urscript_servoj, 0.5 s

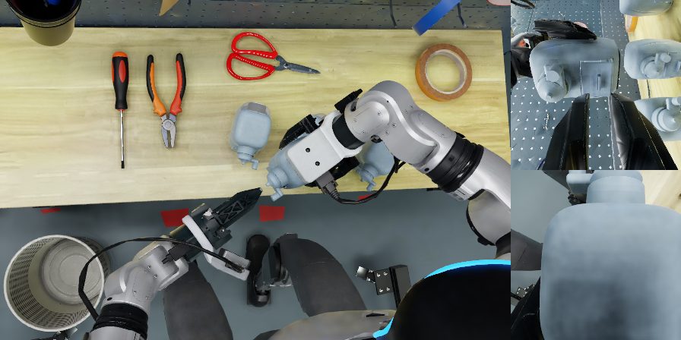R joints -69 -32 59 12 4 13 76, 231 8 152, -31 40 -86, 81 59 -2, 60. L joints 2 39 -19 6 86 -33 44, 187 69 142, 59 -81 0, 0 0 -100, 16. Camera 148 202 876, 10 -18 -98, 0 -98 18
servoj([-1.2039, -0.5523, 1.0384, 0.2166, 0.0686, 0.2224, 1.3297]) # right
rq_move(68) # right
servoj([0.0432, 0.6855, -0.3288, 0.1055, 1.5055, -0.5802, 0.7658]) # left
rq_move(205) # left

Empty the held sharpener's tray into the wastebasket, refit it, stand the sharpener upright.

rq_move(194) # right
servoj([-0.0417, 0.6677, -0.3479, 0.1140, 1.4729, -0.6208, 0.6600]) # left
rq_move(207) # left
